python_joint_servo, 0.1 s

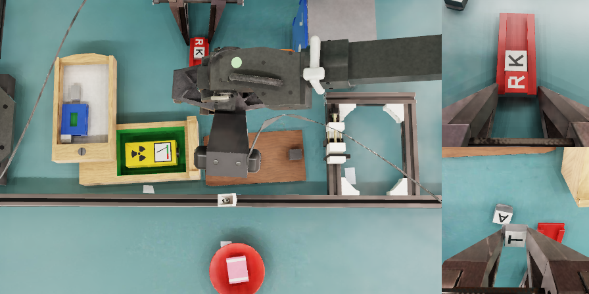R joints -3 30 -9 -8 69 -87, 52 17 68, 15 0 -99, 5 100 0, 17. L joints 40 52 -19 -38 96 140, 174 65 13, -79 0 -61, 1 100 0, 32. Camera -162 14 804, 18 1 -98, 1 -100 -1
right.servo_j([-0.047, 0.525, -0.160, -0.147, 1.200, -1.513])
right.gripper.move(0.017)
left.servo_j([0.694, 0.915, -0.335, -0.663, 1.674, 2.452])
left.gripper.move(0.032)

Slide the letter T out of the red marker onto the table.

right.servo_j([-0.035, 0.479, -0.041, -0.151, 1.142, -1.475])
right.gripper.move(0.000)
left.servo_j([0.693, 0.920, -0.335, -0.657, 1.663, 2.451])
left.gripper.move(0.000)
